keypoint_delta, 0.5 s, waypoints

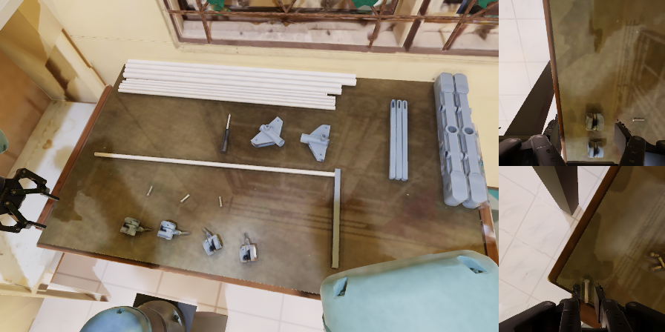R 472 771 17, 1 100 1, -32 0 95, 18. L -545 640 220, 42 91 -8, 21 -1 98, 65. Camera 811, -8 89 45, 100 9 0

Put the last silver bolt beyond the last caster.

R500524500498501505500501496 L500500500501500504499500496
